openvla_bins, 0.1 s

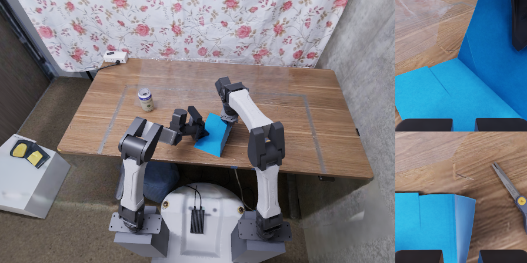R 146 -28 1006, 23 27 94, 91 30 -30, 5. L 46 14 1091, 86 -9 51, 44 64 -63, 0. Camera 918, -1 -57 -82

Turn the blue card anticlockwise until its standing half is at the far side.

127 125 130 134 123 117 0 128 128 128 128 127 126 0
